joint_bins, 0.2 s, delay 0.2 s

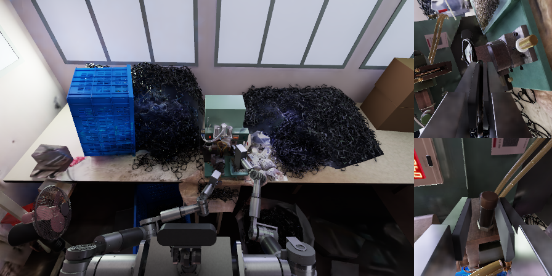R joints 134 -93 -76 -66 33 45 50, 783 -255 312, 92 31 -24, -25 -1 -97, 18. L joints -117 -113 164 -64 37 57 31, 613 -143 216, 82 -37 -43, -33 31 -89, 2. Camera -123 -44 1362, 69 -1 -72, 0 -100 2

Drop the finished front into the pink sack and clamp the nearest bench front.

128 128 128 128 128 128 128 48 128 128 128 128 128 128 128 0
